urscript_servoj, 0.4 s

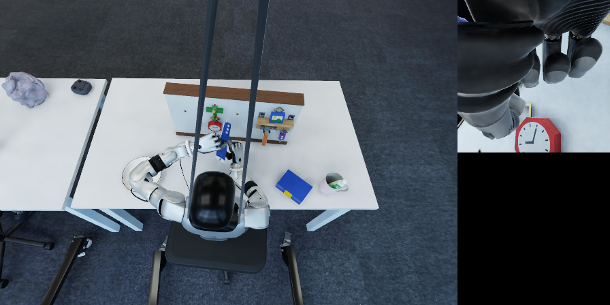R joints -24 -10 43 43 -33 -20 -64, 364 11 129, 35 92 15, 48 -31 82, 16, tips -41 79 126, -38 108 127, -32 75 77, -47 78 73, -57 81 60. L joints -43 63 -48 -18 56 -11 27, 297 7 245, 51 -61 -61, -15 -76 63, 18, tips 14 81 129, 12 112 129, 14 81 76, 29 84 75, 42 84 66. Camera -196 -47 1057, 48 3 -88, 9 -100 2
servoj([-0.4120, -0.1705, 0.7510, 0.7424, -0.5789, -0.3578, -1.1146]) # right
rq_move(206) # right
set_thumb([-0.041, 0.079, 0.126]) # right
set_index([-0.038, 0.108, 0.127]) # right
set_middle([-0.032, 0.075, 0.077]) # right
set_ring([-0.047, 0.078, 0.073]) # right
set_little([-0.057, 0.081, 0.060]) # right
servoj([-0.7522, 1.0923, -0.8380, -0.3135, 0.9709, -0.2000, 0.4674]) # left
rq_move(201) # left
set_thumb([0.014, 0.081, 0.129]) # left
set_index([0.012, 0.112, 0.129]) # left
set_middle([0.014, 0.081, 0.076]) # left
set_ring([0.029, 0.084, 0.075]) # left
set_little([0.042, 0.084, 0.066]) # left

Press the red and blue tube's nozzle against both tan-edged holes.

rq_move(255) # right
set_thumb([-0.041, 0.079, 0.127]) # right
set_index([-0.038, 0.107, 0.127]) # right
servoj([-0.7128, 0.8168, -0.8642, -0.1693, 1.0534, -0.1006, 0.4337]) # left
rq_move(255) # left
set_thumb([0.014, 0.081, 0.130]) # left
